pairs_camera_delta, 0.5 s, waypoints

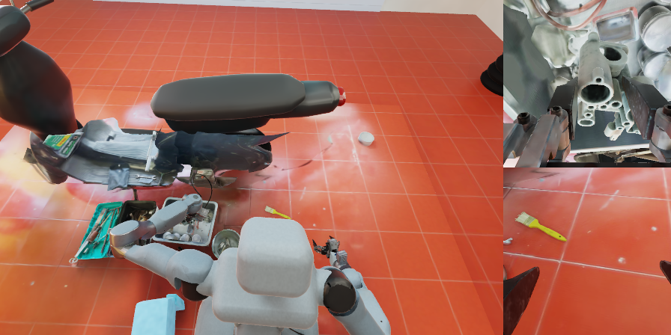R 394 399 1268, -16 -35 92, 98 -16 11, 101. L -384 315 1388, -29 44 85, -32 79 -52, 37. Camera 1512, 1 -54 -84

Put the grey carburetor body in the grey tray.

L: position x=-61 y=+32 z=+47 rotation rx=+0.1 ry=-8.0 rz=-9.0 grip=-37
